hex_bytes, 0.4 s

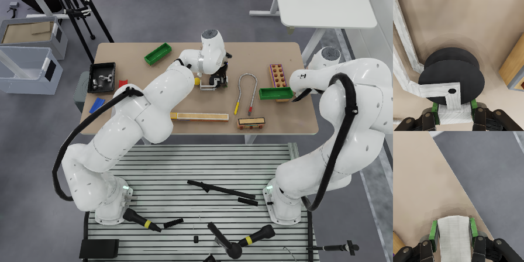R 560 1023 714, 13 97 23, 87 0 -48, 44. L 147 1028 753, 28 96 0, 0 0 100, 41. Camera 1043, -1 91 41, 100 1 0

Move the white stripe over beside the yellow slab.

87D7E45E08087F07ECF3A8057FD8028058058003CF
